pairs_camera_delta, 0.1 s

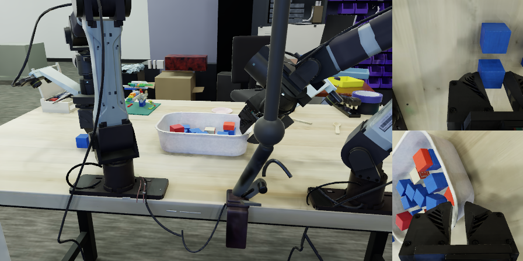R 132 13 786, -25 44 86, 61 76 -21, 17. L -272 7 845, 1 94 34, 11 -34 93, 29. Camera 349, 0 -93 -36

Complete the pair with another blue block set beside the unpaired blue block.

R: position x=+0 y=+0 z=+0 rotation rx=+0.0 ry=-0.1 rz=+0.0 grip=-1 | L: position x=-8 y=+4 z=+4 rotation rx=-0.1 ry=-0.1 rz=+0.4 grip=-11
